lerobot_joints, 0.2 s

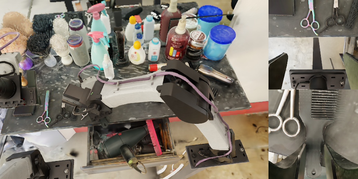R joints 69 125 91 -38 23 45, 204 104 20, 47 13 -87, 33 -94 4, 28. L joints 4 55 59 -65 2 4, 193 321 181, 47 0 -88, 0 -100 0, 86. Camera -127 2 709, 53 -6 -85, -11 -99 0
{"right_j1.pos": 69.0, "right_j2.pos": 124.6, "right_j3.pos": 90.6, "right_j4.pos": -37.6, "right_j5.pos": 23.2, "right_j6.pos": 45.4, "right_grip.pos": 32, "left_j1.pos": 4.3, "left_j2.pos": 55.4, "left_j3.pos": 58.5, "left_j4.pos": -65.5, "left_j5.pos": 2.0, "left_j6.pos": 3.7, "left_grip.pos": 98}

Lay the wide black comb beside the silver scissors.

{"right_j1.pos": 66.5, "right_j2.pos": 126.3, "right_j3.pos": 97.4, "right_j4.pos": -43.8, "right_j5.pos": 25.7, "right_j6.pos": 52.6, "right_grip.pos": 16, "left_j1.pos": 4.3, "left_j2.pos": 55.4, "left_j3.pos": 58.5, "left_j4.pos": -65.5, "left_j5.pos": 2.0, "left_j6.pos": 3.7, "left_grip.pos": 98}
